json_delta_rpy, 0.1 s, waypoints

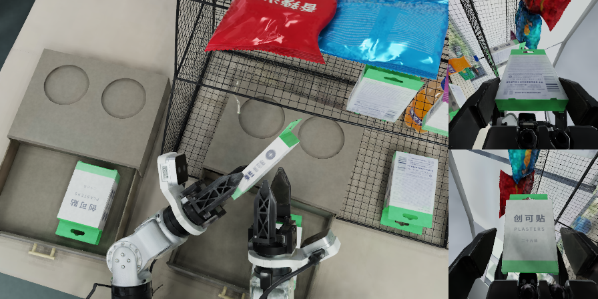R 301 12 230, 84 24 49, 53 -18 -83, 81. L 307 52 221, 59 -63 50, -52 18 84, 71. Camera 73 16 934, 34 9 -94, 26 -97 0

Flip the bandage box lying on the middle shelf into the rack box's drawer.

{"right": {"position": {"x": 19.6, "y": 2.1, "z": 9.1}, "rotation": {"roll": -0.1, "pitch": 0.3, "yaw": -0.9}, "grip": 1.00}, "left": {"position": {"x": 0.3, "y": 0.4, "z": -0.5}, "rotation": {"roll": 0.3, "pitch": 0.2, "yaw": 0.1}, "grip": 0.80}}
